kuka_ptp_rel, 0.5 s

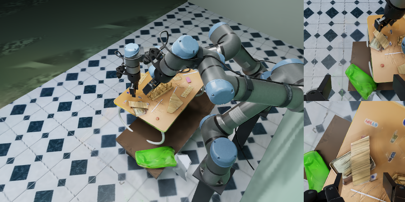R joints -40 -136 -51 -82 90 21, 609 221 136, 0 0 -100, 48 -88 0, 62. L joints -46 -53 -111 -85 70 40, 371 357 416, 48 -1 -88, 0 -100 1, 88. Camera -68 903 1073, 43 -54 -73, -78 -63 0

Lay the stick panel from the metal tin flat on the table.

R: PTP_REL {A1 -0.90, A2 -8.33, A3 4.09, A4 4.34, A5 0.01, A6 -2.93}
